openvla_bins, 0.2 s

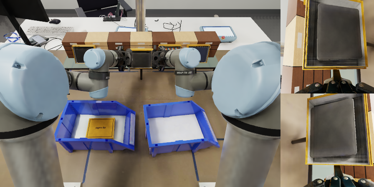R 83 -190 874, -35 -19 92, 0 -98 -21, 0. L -72 -189 873, 33 -20 92, 1 98 20, 0. Camera 759, 0 -62 -78

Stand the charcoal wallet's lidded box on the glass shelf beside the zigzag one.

128 118 143 129 128 128 0 128 118 143 128 128 128 0
